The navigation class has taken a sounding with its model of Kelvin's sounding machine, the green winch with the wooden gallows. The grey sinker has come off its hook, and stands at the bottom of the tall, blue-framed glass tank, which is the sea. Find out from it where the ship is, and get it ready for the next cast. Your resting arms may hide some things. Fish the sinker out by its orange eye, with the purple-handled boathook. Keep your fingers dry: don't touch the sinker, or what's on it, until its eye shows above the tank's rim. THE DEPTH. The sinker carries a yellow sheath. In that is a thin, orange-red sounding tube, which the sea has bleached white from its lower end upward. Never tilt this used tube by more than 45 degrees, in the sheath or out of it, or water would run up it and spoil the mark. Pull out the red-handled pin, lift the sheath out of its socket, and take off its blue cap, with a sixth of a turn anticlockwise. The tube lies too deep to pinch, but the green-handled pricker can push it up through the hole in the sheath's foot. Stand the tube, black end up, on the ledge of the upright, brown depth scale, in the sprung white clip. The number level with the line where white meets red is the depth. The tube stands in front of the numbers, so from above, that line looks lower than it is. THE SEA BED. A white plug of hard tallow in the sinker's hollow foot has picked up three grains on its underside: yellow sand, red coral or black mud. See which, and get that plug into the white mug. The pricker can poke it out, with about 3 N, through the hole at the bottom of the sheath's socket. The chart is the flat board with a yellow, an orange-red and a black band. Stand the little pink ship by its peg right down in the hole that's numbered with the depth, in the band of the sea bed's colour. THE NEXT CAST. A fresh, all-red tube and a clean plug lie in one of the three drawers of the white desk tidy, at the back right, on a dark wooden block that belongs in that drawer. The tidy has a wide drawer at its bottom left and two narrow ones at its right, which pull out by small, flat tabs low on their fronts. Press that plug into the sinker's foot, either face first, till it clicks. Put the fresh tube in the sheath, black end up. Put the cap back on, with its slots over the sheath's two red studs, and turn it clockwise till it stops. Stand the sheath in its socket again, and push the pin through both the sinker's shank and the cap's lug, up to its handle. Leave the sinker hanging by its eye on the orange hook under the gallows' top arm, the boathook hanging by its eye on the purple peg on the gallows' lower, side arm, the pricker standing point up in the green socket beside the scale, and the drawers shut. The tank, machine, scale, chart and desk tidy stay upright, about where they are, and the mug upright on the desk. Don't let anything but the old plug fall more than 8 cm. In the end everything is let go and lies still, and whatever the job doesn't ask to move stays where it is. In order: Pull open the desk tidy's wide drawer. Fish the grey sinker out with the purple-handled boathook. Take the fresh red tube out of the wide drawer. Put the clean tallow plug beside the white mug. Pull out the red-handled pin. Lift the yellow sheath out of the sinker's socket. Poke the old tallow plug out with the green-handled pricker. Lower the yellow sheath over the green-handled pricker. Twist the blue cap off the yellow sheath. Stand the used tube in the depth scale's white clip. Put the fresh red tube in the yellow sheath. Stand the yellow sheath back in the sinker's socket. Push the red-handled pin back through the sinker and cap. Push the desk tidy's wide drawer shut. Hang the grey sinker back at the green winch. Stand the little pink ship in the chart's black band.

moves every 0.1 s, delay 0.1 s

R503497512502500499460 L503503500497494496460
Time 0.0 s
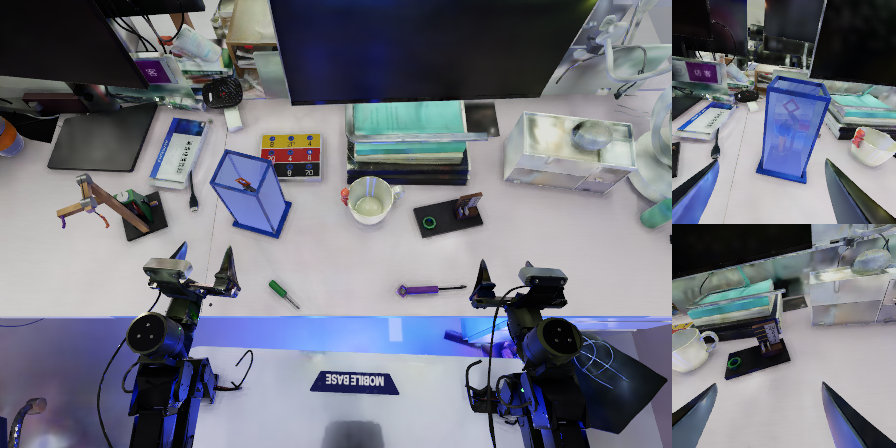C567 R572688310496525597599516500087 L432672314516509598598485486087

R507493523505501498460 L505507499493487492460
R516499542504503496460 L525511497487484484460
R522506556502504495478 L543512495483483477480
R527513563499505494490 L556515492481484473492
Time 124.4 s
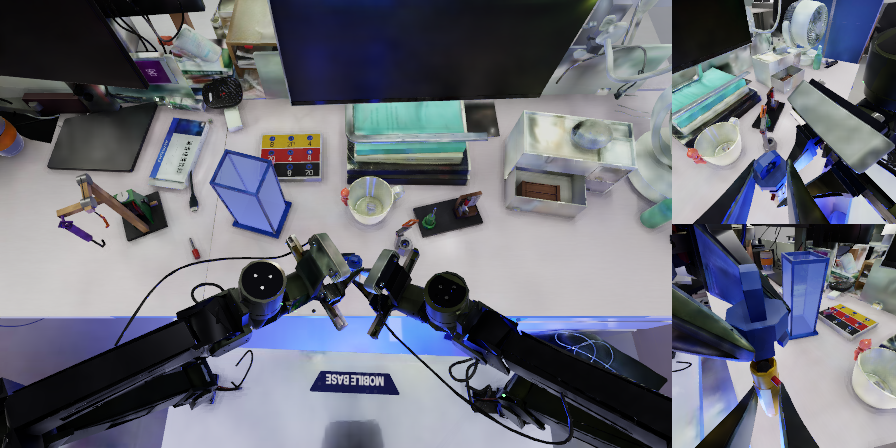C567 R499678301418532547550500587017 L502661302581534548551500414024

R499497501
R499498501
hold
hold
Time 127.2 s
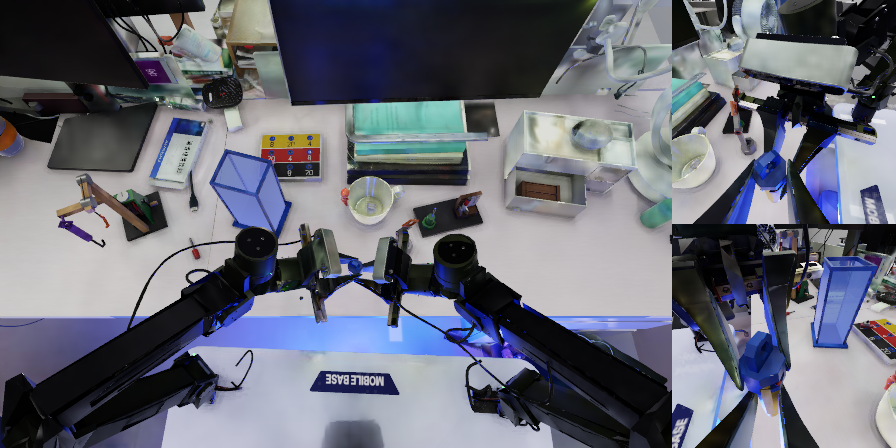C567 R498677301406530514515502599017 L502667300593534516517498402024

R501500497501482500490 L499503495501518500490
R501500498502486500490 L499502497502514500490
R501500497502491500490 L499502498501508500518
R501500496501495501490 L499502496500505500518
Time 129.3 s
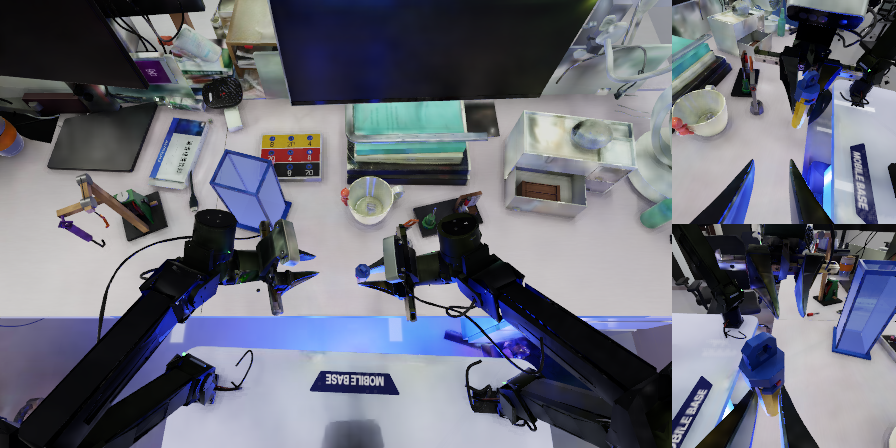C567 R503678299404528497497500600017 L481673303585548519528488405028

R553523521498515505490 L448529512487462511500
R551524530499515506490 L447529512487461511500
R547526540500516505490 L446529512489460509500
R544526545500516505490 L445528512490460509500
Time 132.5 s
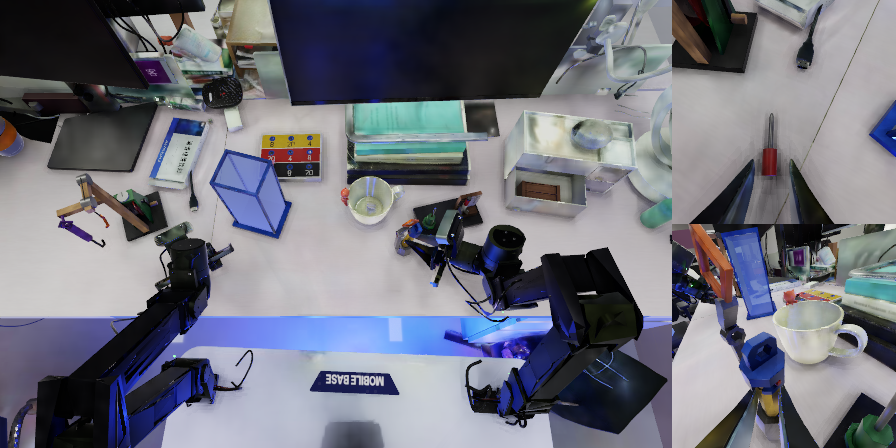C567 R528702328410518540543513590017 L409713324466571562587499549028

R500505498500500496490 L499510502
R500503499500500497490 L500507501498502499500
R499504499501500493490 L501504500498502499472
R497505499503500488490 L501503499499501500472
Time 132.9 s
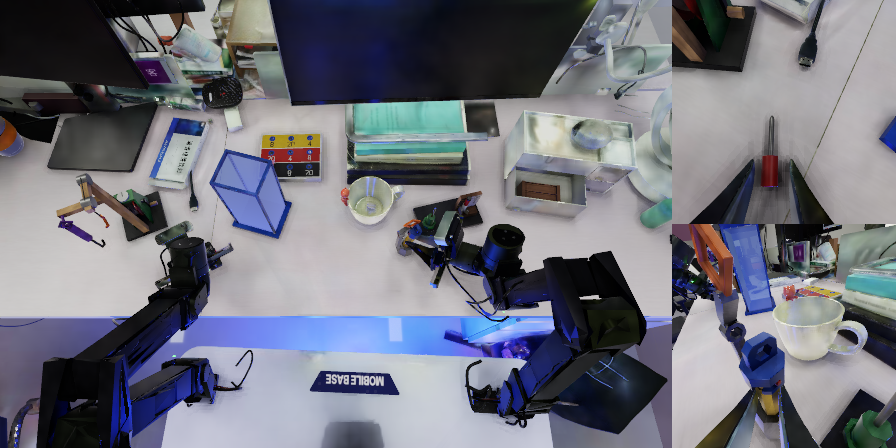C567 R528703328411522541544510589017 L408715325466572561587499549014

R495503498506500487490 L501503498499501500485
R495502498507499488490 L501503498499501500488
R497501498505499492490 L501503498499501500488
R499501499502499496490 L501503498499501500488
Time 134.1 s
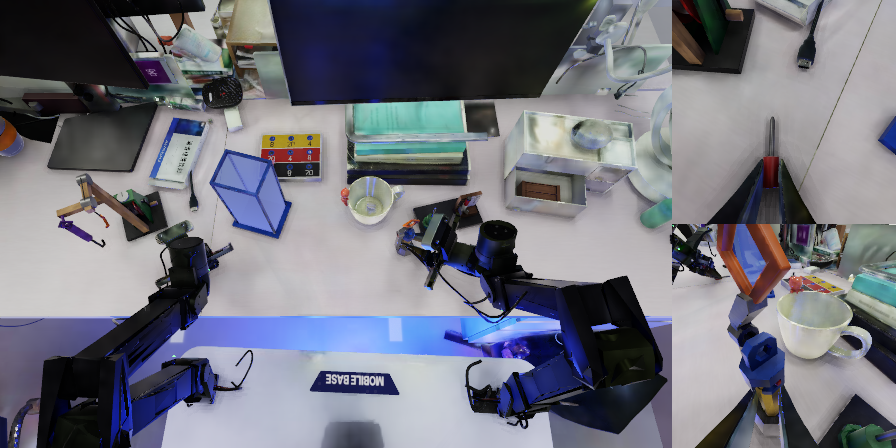C567 R527704328415532542543496590017 L408715325466571562588500548012

L501502498
L500502498
L500502498
L502495495497501499490
L503487492496502499490
L514485485499510499490
L522483483503518500490
L543481486505527500490
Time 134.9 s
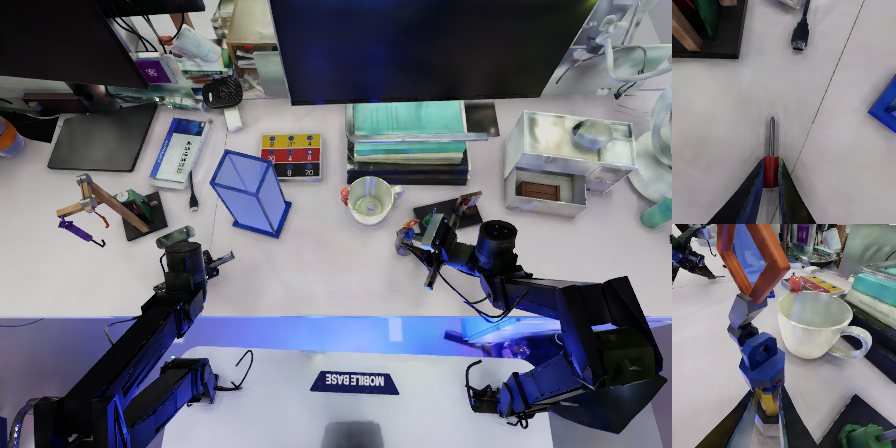C567 R527704328415533542543496590017 L412713319474576560592500540012

L558477489506532501490
L568475495507535500490
L570475499507534499490
L573472504508534497490
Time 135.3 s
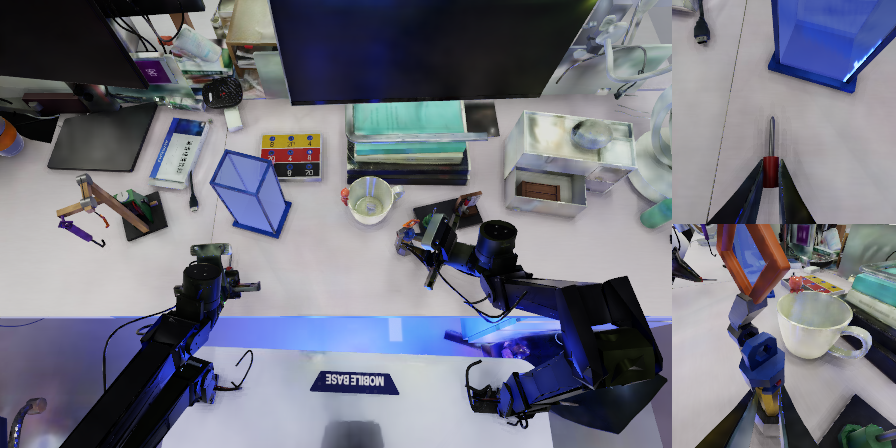C567 R527704328415533542543496590017 L435708312503574567600498497012

L576469508509534496490
L577469509509535495490
L579467511509536495490
L579468512509536494490
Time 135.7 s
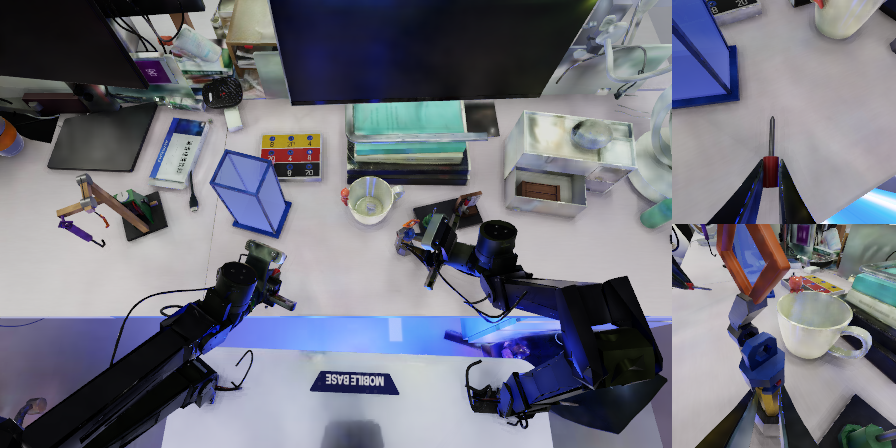C567 R527704328415533542543496590017 L466702309538573556585496447012

L579469513508536494490
L578470517508536494490
L577470521509536494490
L563474527509531495490
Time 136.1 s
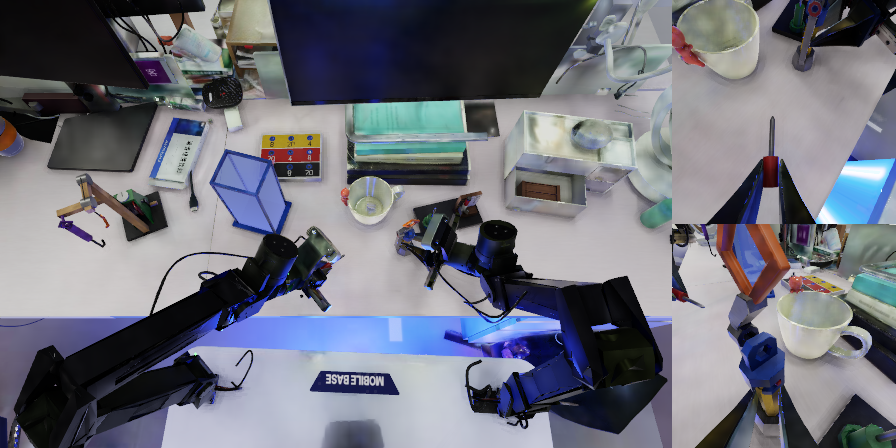C567 R527704328415533542543496590017 L490697311560572536557494418012

L550478530510526495490
L535484524508514496490
L527487516506506497490
L518487510505502497490
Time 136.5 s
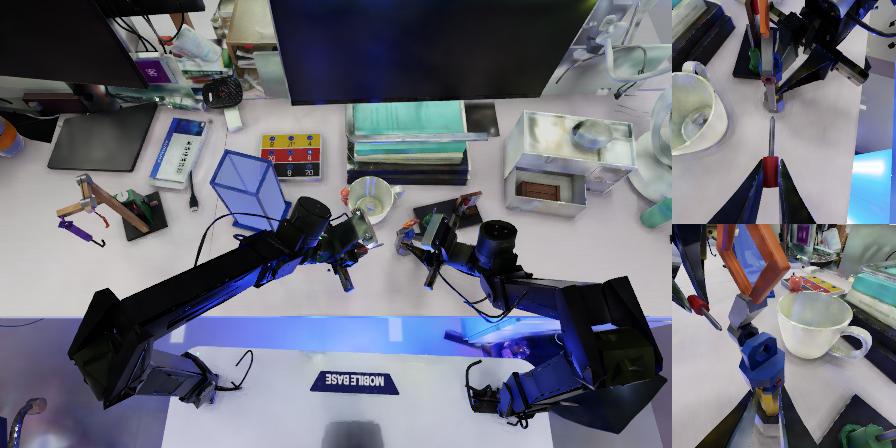C567 R527704328415533542543496590017 L507694317569569520532496405012

L510487509505500496490
L506488509505499496490
L506488509505499496490
L506487509505499496490
L506488509505499496490
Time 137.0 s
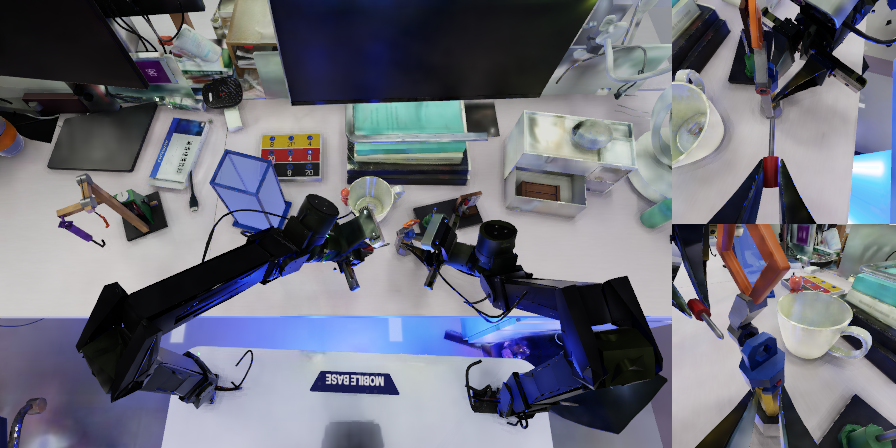C567 R527704328415533542543496590017 L509694318569569520531496405012

L505489508504499497490
L503492505503499498490
L501496503
L500498501
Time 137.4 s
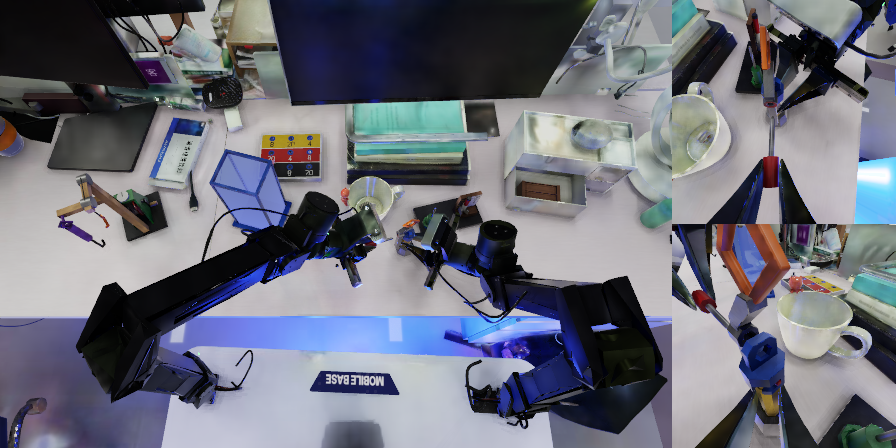C567 R527704328415533542543496590017 L510691319571567522531499405012

hold
hold
hold
hold
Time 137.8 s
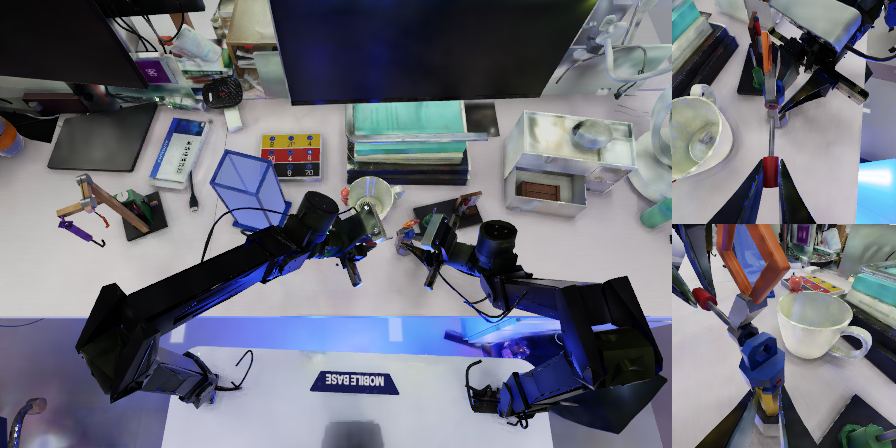C567 R527704328415533542543496590017 L510691320571566523531499405012

L502500501500501498490
L505500503501502495490
L505500502500502496490
L502501501
hold
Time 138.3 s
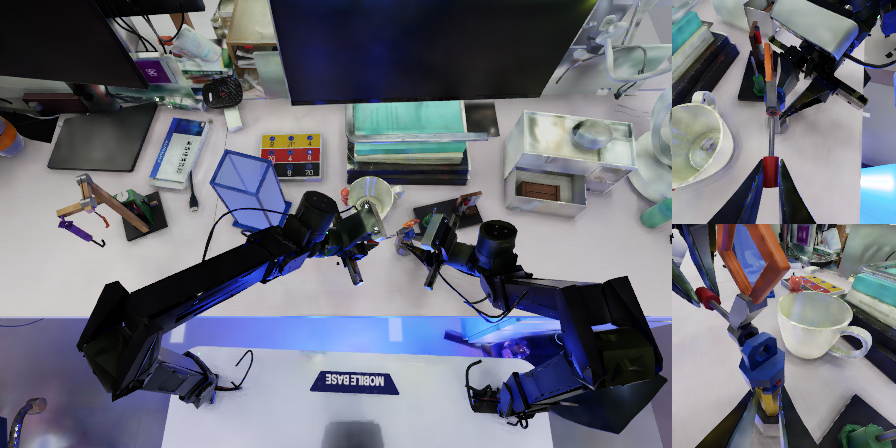C567 R527704328415533542543496590017 L511690320574563523530499405012

hold
L504501500
L506501500
L507501501
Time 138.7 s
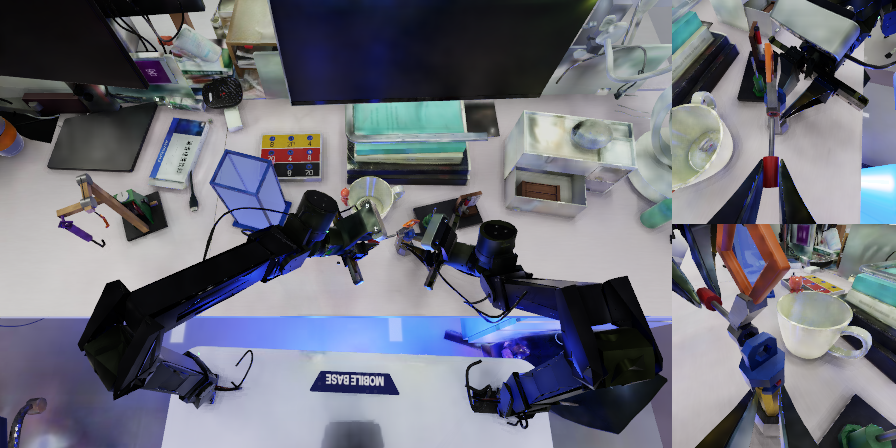C567 R527704328415533542543496590017 L512690321574563523530499405012

L508501501
L509500503
L510500504
L511500504
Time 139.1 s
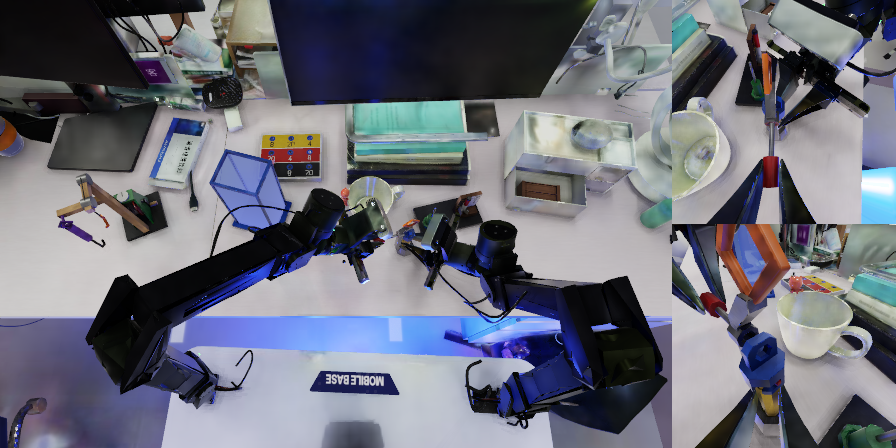C567 R527704327415533542543496590017 L515690322574563522530498405012

L511501503
L507501502
L506501502
L507500503
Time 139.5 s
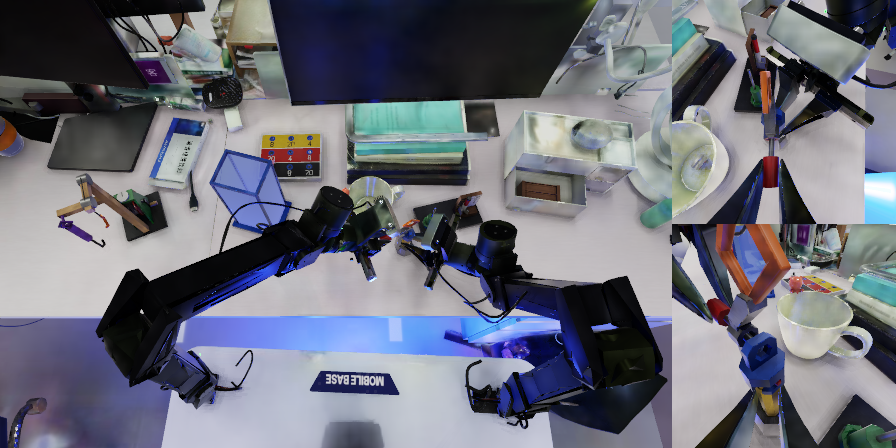C567 R527704327415533542543496590017 L518690322574563522530498405012

L507500503
L507501502
L507501502
L507501502
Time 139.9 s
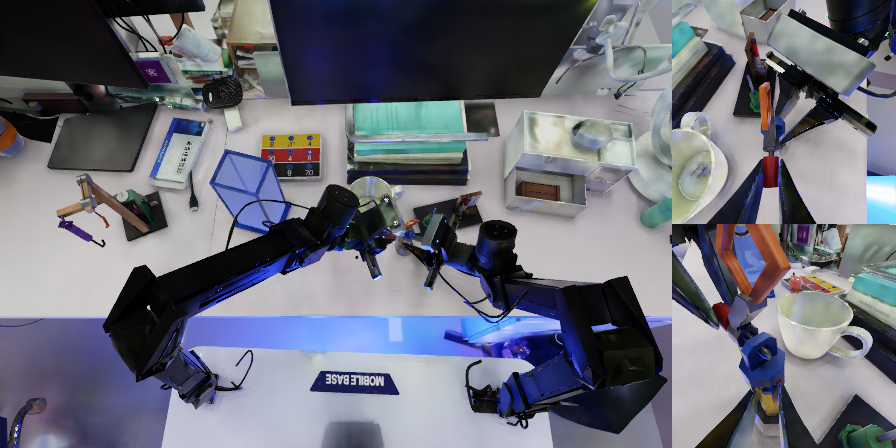C567 R527704327415533542543496590017 L521690323574563522530498405012

L504501502
L502501501
hold
hold
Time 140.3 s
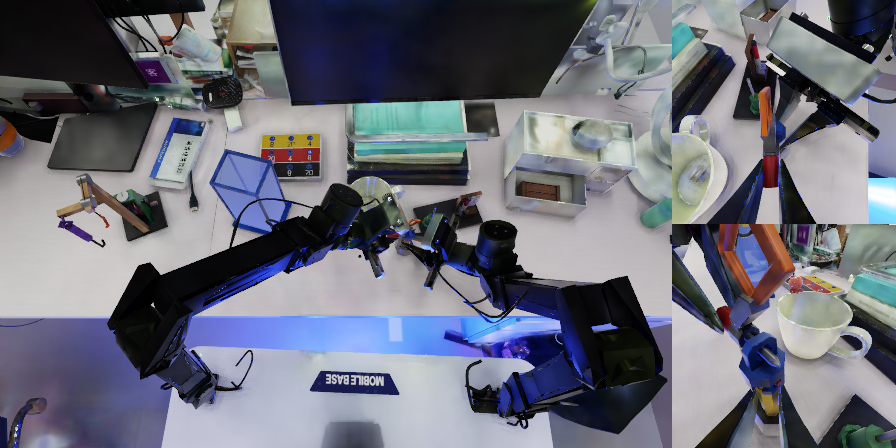C567 R527704328415532542543496590017 L521690324574563522530498405012

hold
L500501500
hold
L499501499500500500518
L499501499500500500518
L499501499500500500514
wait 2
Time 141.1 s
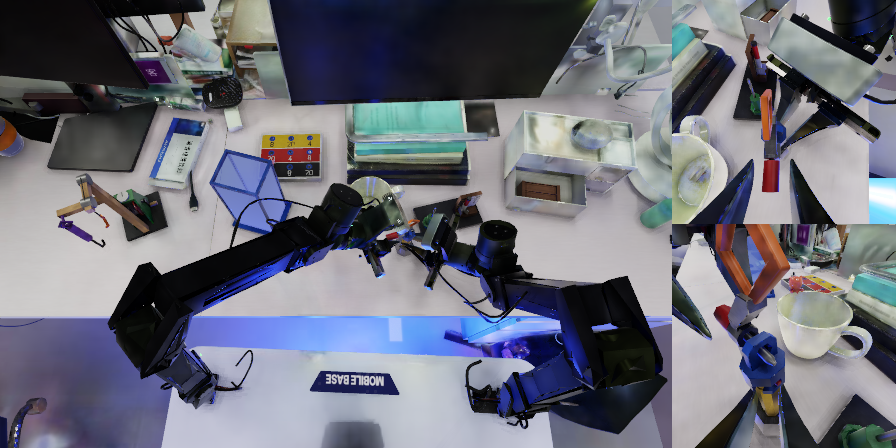C567 R527704327415533542543496590017 L521691324574563522530498405029

hold
hold
L490499496
L479499491500501499500
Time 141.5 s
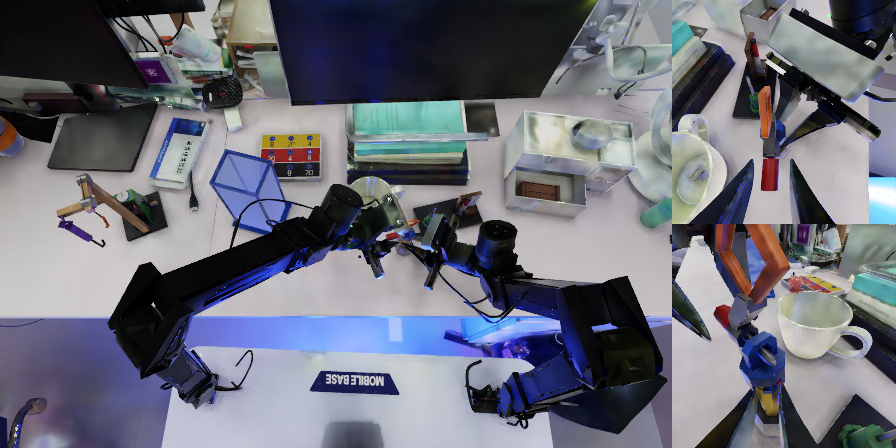C567 R527704327415533542543496590017 L521691323574563522530498405029

L475493490500501500500
L477488491500501501500
R500496500 L483468492499500501500
R500492499499500500490 L486453493
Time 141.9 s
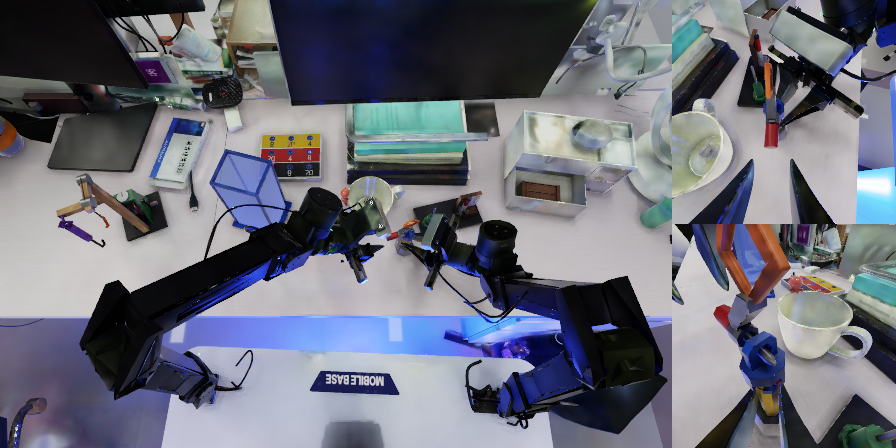C567 R527704327415533542543496590017 L513687320574563522531498405029

R499484502500502500490 L475445496501493499500
R498476506502503500490 L461450496503486498500
R487478510505511501490 L443468496503479498500
R476482513507519501490 L433483497503476498500
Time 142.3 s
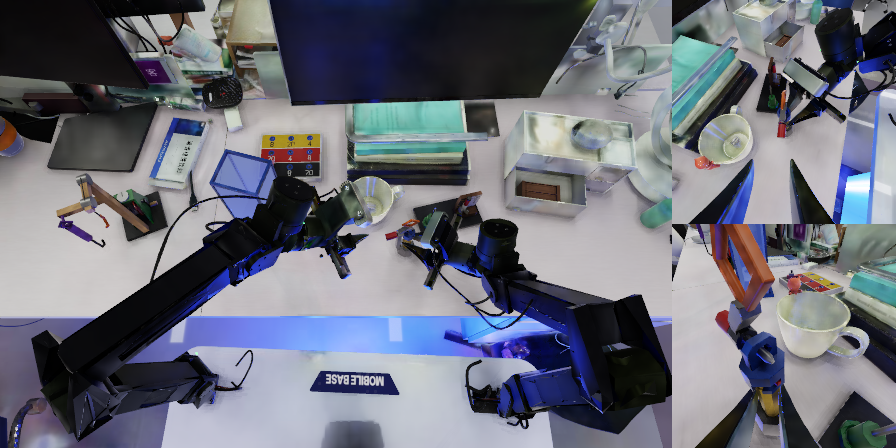C567 R526701327418536545547498588017 L502666319574559533540501408029

R466486512506525502490 L428496497503475497500
R464484513506528504490 L428501497503475496500
R462484512505528505490 L429506498503475496500
R461484511505528505490 L430509498504476496500
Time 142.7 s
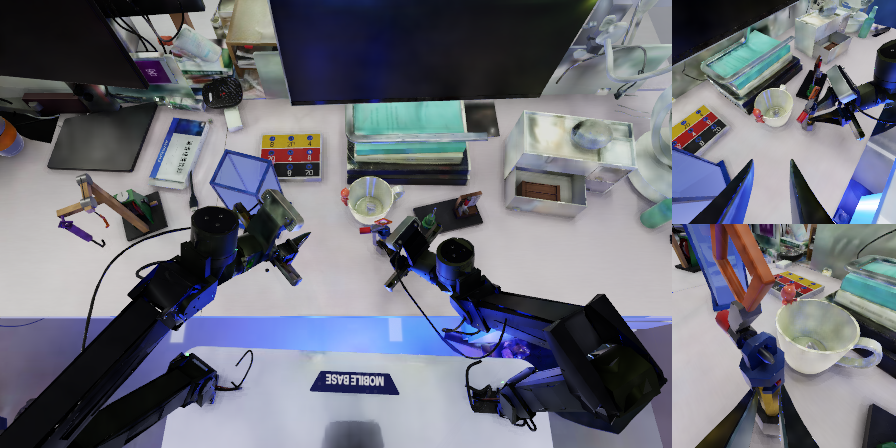C567 R511702328438539568572494570017 L471662318561551561570502429029

R460482512505528505490 L431514499504477496500
R460484510505527505490 L432516499504478496500
R462487508504528504490 L434520501506478496500
R462489506503527503490 L434522503507478497500
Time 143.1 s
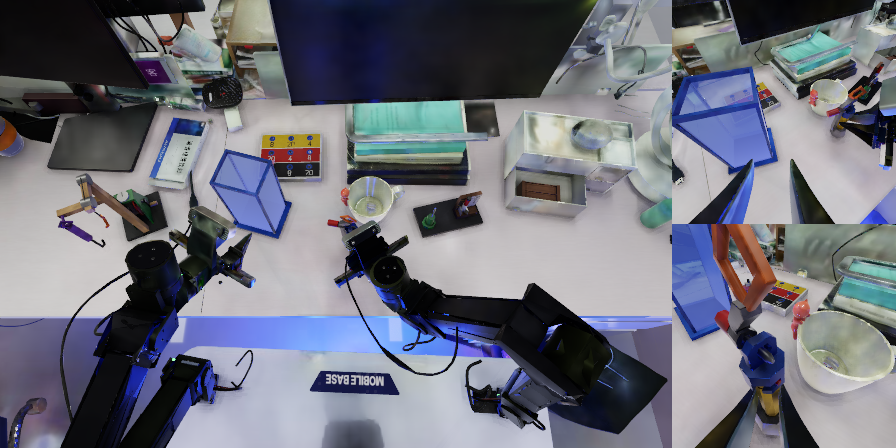C567 R497702329458537583587491548017 L447667319542544579588501452029

R462488506503527503490 L439529507508477497500
R463489506503527503490 L443533510509477497500
R465489505503526504490 L455537511508479497500
R466488504504524505490 L464537512507480497500
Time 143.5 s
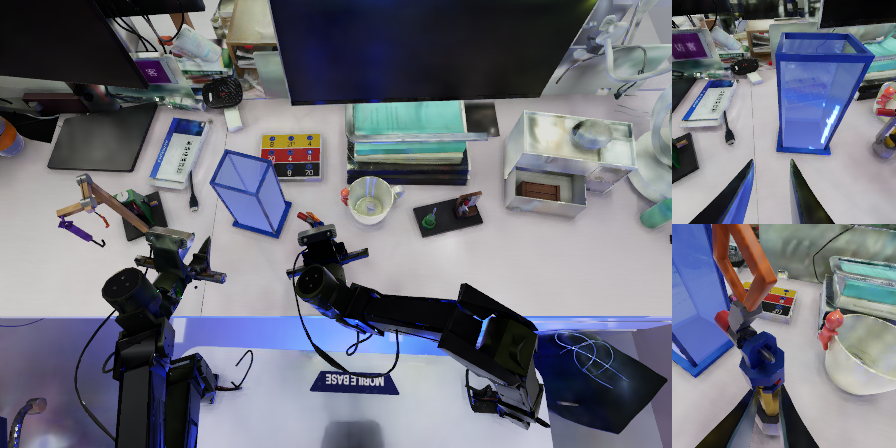C567 R478701330489537592598489516017 L422683322514535592599499485029

R477491504504517507490 L478532509504485497500
R488496503503511508490 L485525506501489497500
R496497504503507507490 L493510504501494499500
R498496505504504506490 L496501502501497500500
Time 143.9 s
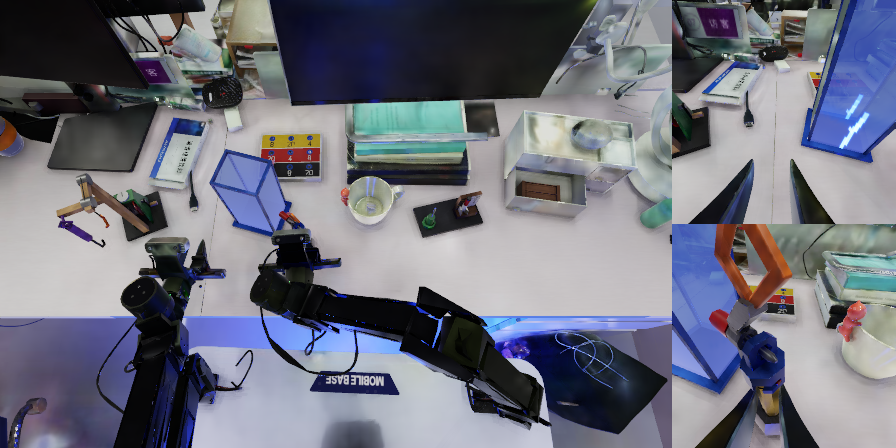C567 R472703330499535593600492504017 L416694324503535594600495498029

R500497505503503504490 L498498501
R499498505502502503490
R499498504501501502514
R499498503501501502511
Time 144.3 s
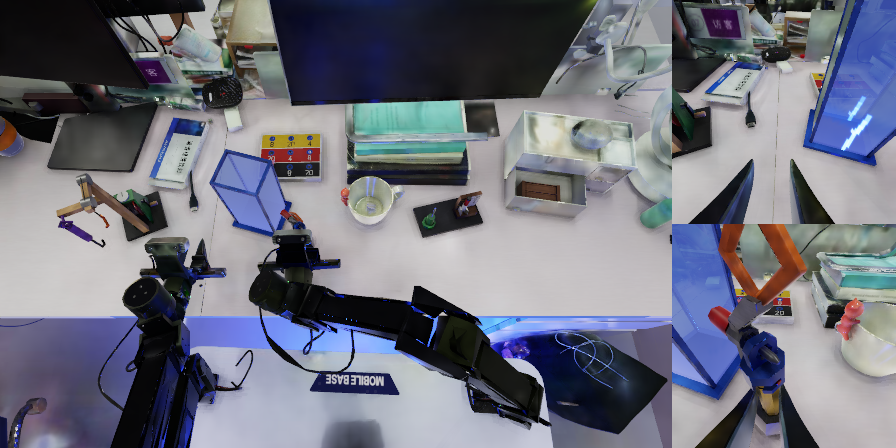C567 R472704331501533594600494501018 L416694325502534594600495499029

R499498502501500502509
R499495503501501503500
R498493503501501504500
R498493503501501503500
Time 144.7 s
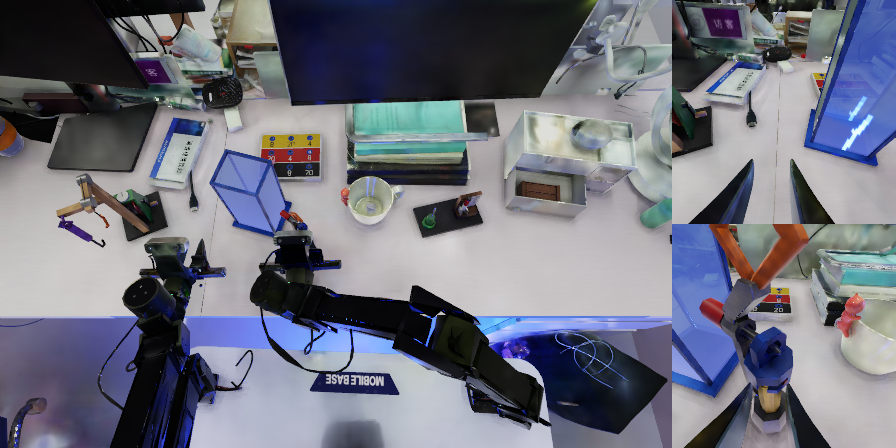C567 R472705331502534594600493501027 L416694325502534594600495500029

R498494502
R499495502
R499496501
R499497501
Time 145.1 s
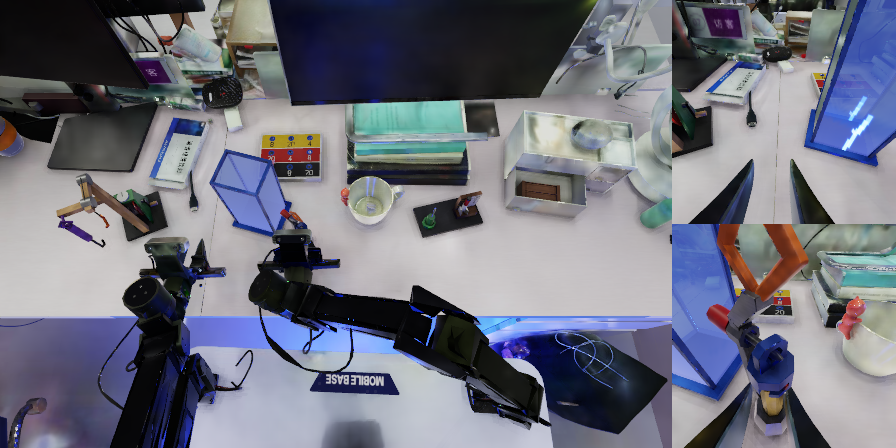C567 R472704331501533594600494501027 L416694325502534594600495500029

R500497501
hold
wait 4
R502496488 L500501500
R504493476500500499500 L500502499499500499500
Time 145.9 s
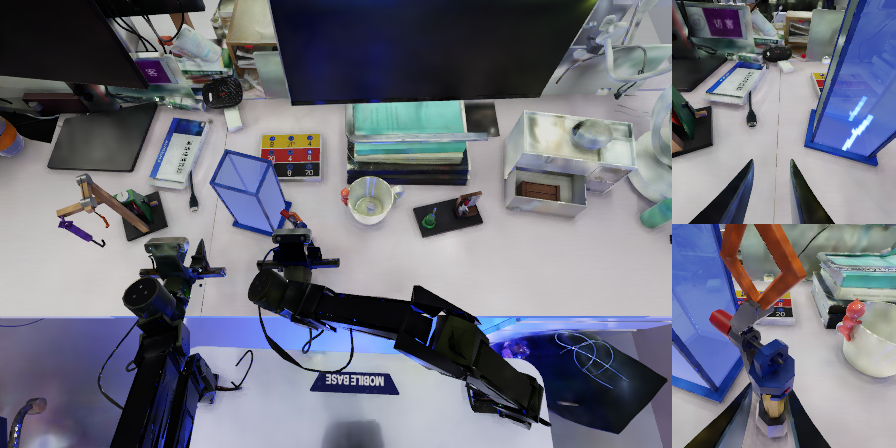C567 R472703331501533594600496500027 L416694325502534594600496500029

R513482471 L506505498495497498500
R522476472 L513508497491494496500
R544474484500502501500 L532507498488491496500
R561479492499503501500 L548505499488490496500
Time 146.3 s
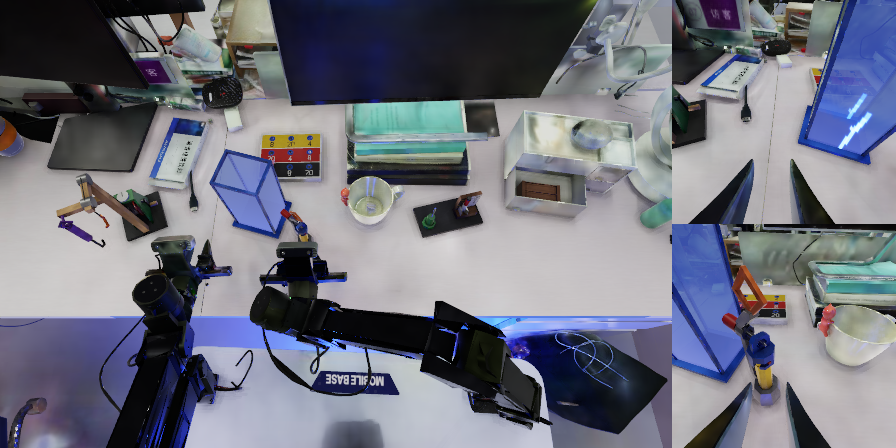C567 R477695321500533594600496501027 L421695324500539592600493503029

R568488500499503501500 L558505498491490499500
R567494504498502501500 L561506498495490501500
R565501507498501501500 L564504498501491503500
R565503509498501500500 L566501500507492503500
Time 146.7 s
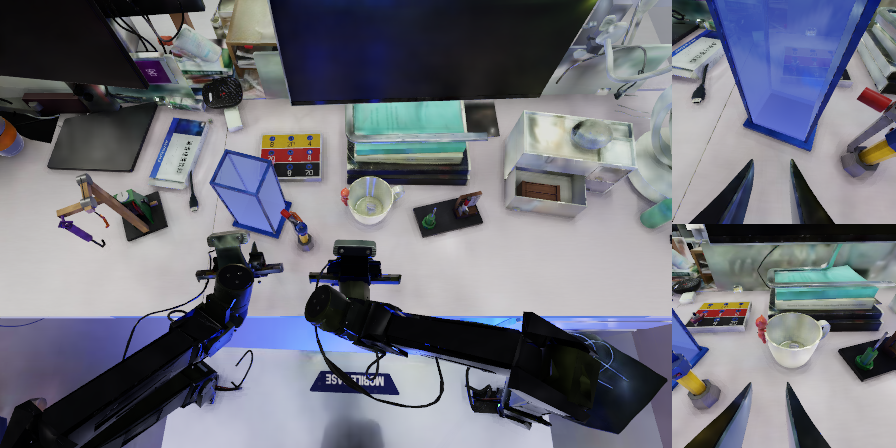C567 R504689320504534594600499496027 L446698323495550587600496508029

R564506511498500500500 L559500500513495502500
R563507511497500500500 L551500500515497501500
R562508512 L533501499513499502500
R561509513498498500500 L521501499510501503500
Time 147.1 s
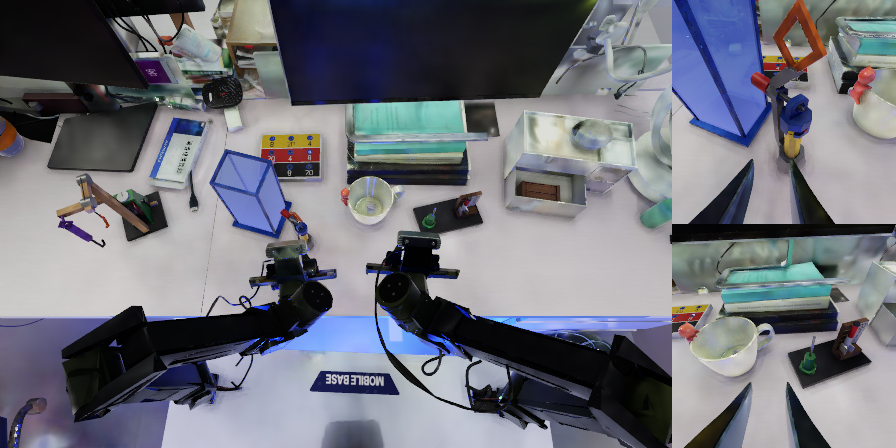C567 R535691324508536593600501491027 L471700322492536593600498509029

R561509514498498499500 L507500500506500503500
R559508514498497499500 L500499500503500503500
R559509515498497499500 L496499500
R559510516499497499500 L496500499
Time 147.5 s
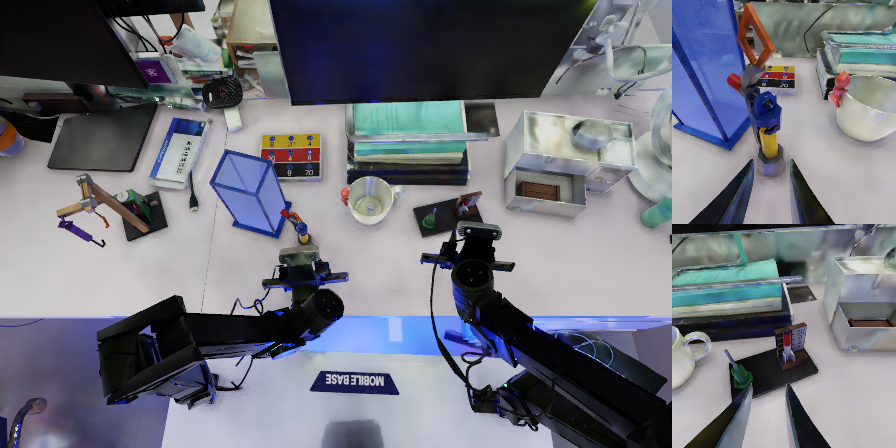C567 R562694329511538592599501487027 L474700322493531595600498508029

R559510517499497499500 L496500499
R559509518499497499500 L496500499
R558512519499498499500 L497501499
R557512521500498499500
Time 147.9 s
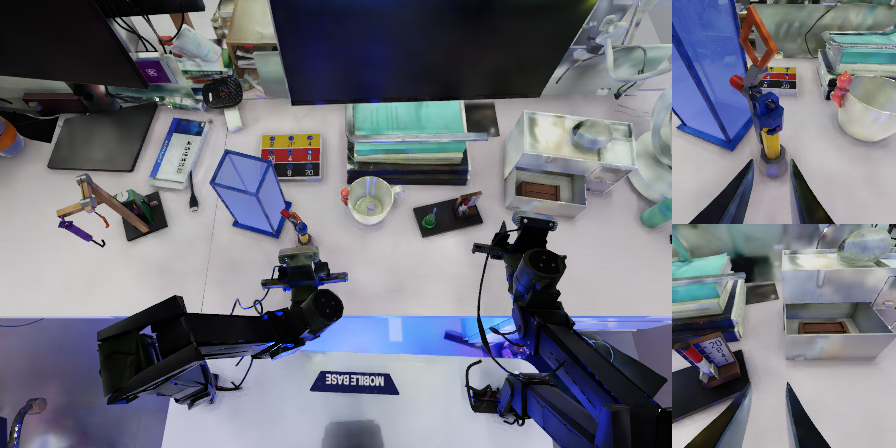C567 R585698334515540590599501483027 L473700322492531595600499509029

R545512521500499499500
R533513520500499499500
R516512522
R507509524500498500500
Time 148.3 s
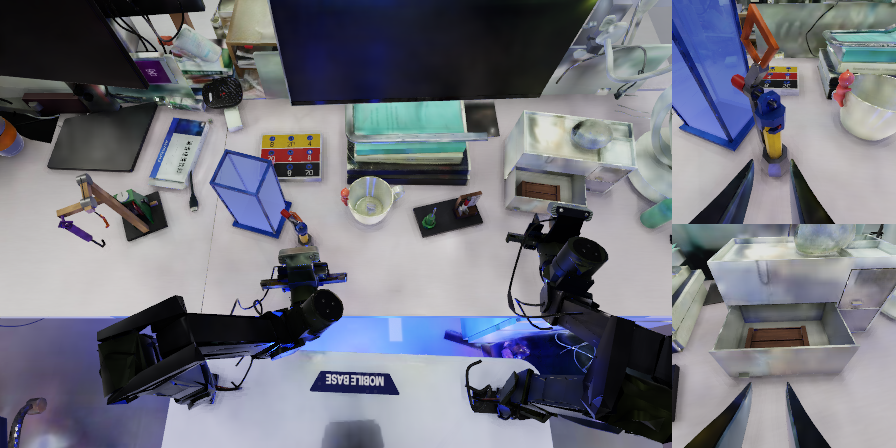C567 R605704341519542589598500480027 L473700322492531595600500509029

R501504528
R500502530
R501502531
R502503531
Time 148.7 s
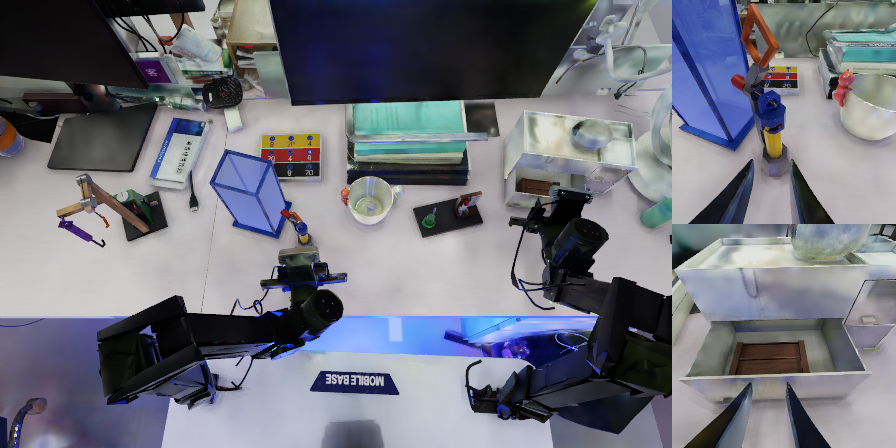C567 R607704352518541589598499481027 L473700322492531595600500509029

R501504529
R501504526
R500504520
R499503515
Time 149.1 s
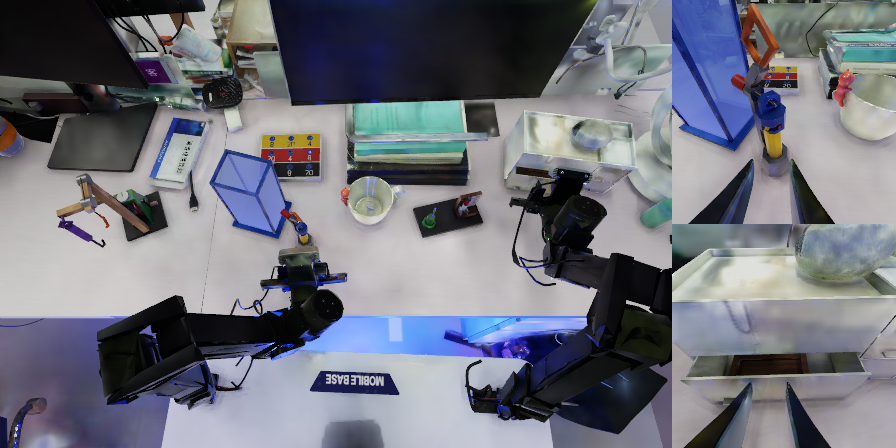C567 R608704362518541589598499481027 L473700322492531595600500509029

R498504512
R498504511
R498504507
R497504503
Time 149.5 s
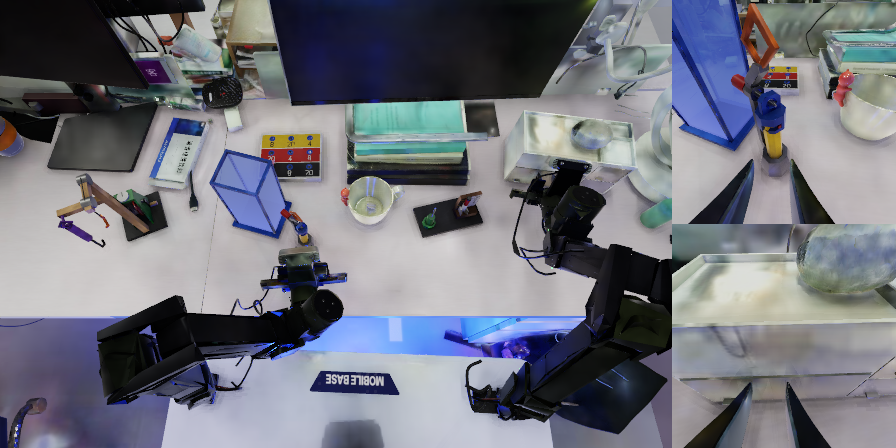C567 R609704366518541589598499481027 L473700322492531595600500509029

R497504502
R497504502
R497504501
R497504501
R497502501
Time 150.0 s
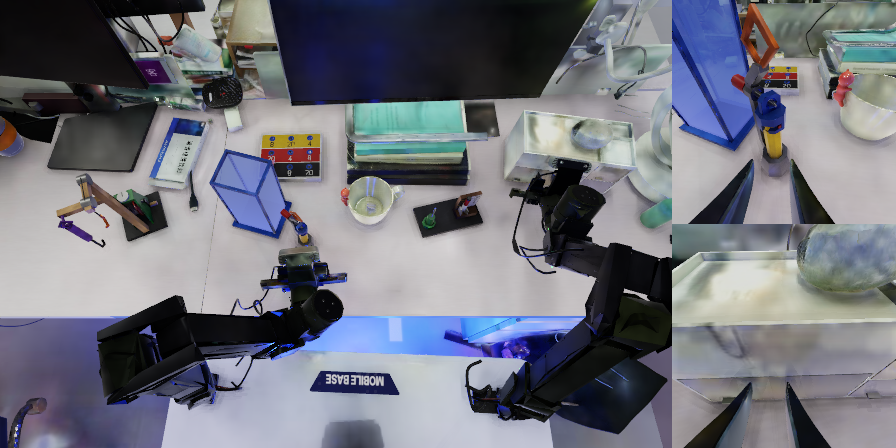C567 R609705366518542589598499481027 L473700322492531595600500509029

R497501501
R498501501
R498500501
hold
hold
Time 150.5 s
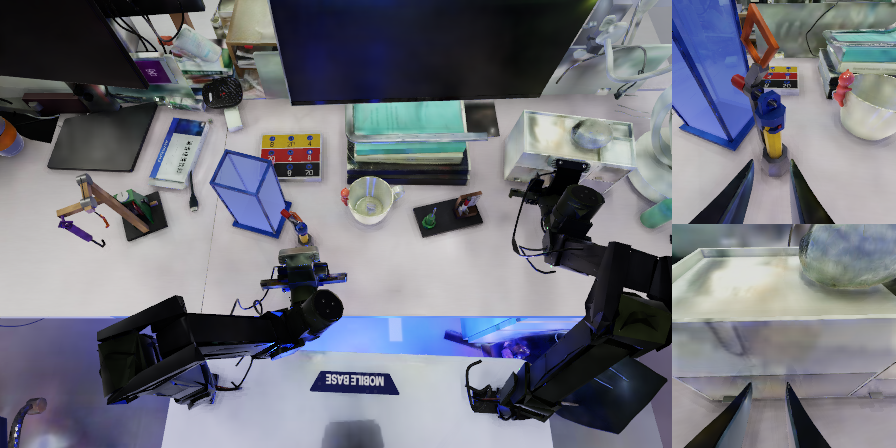C567 R609705366517542589598500481027 L473700322492531595600500509029

R498497492 L500501507500500499500
R498494486 L500503513
R500494486 L502503513500501498500
R501495489 L503502512500502498500
R502497489 L503502511
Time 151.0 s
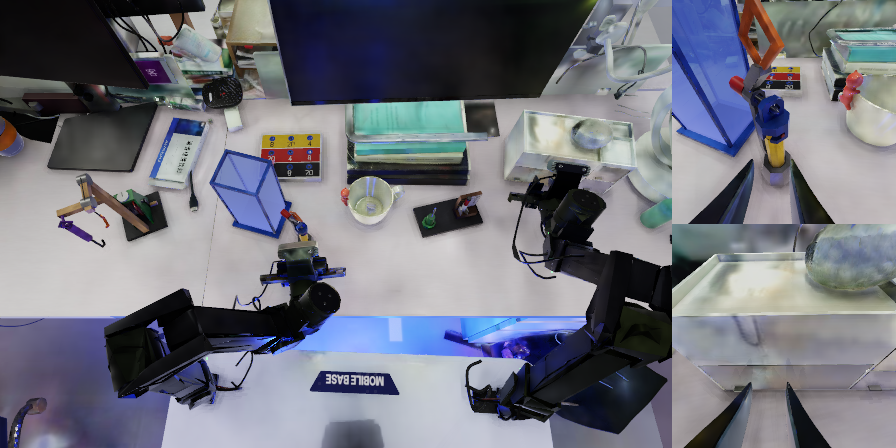C567 R607703363515542590599500483027 L472701326491531595600501510029

R503496489 L502502511
R503498491 L503502509
R503500494 L503502508
R503501496 L502502508
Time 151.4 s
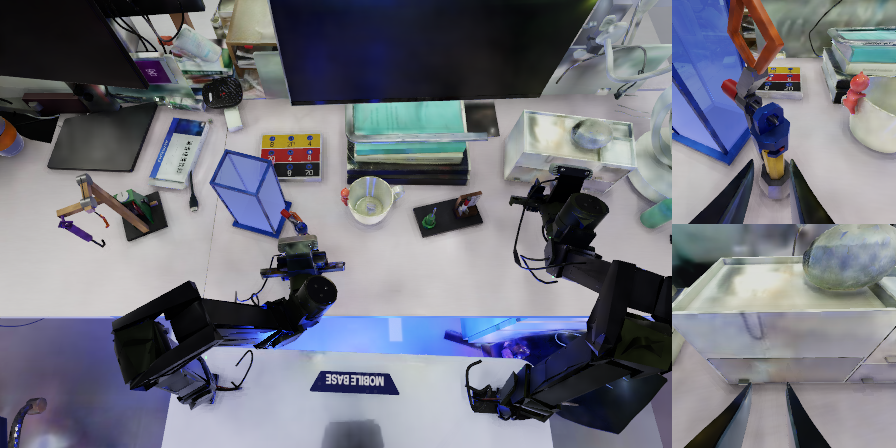C567 R606702360515541590599501483027 L472702329491531595600501509029

R503501497 L501502508500501499500
R503501497 L502501507
R503501497 L503501505500501499471
R503500498 L503500503500501499471
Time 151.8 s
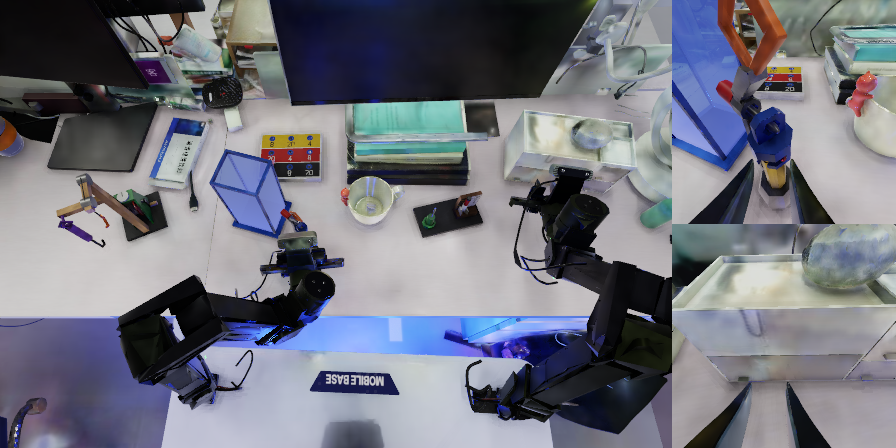C567 R606702360515542590599501483027 L471703331491531595600501509023

L503500502500501499483
L502500501500501499483
L502500501500501499483
L502500501
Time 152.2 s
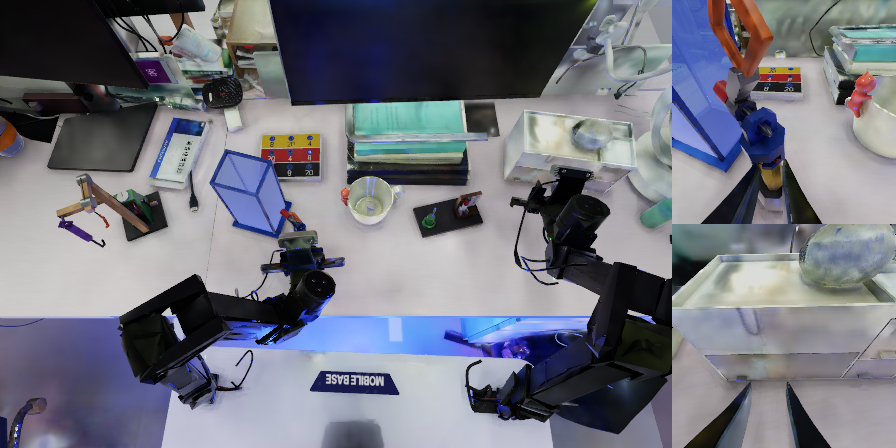C567 R607702359516542589598500482027 L471703331491531595600501509017

L502500501
L502500501
hold
hold
hold
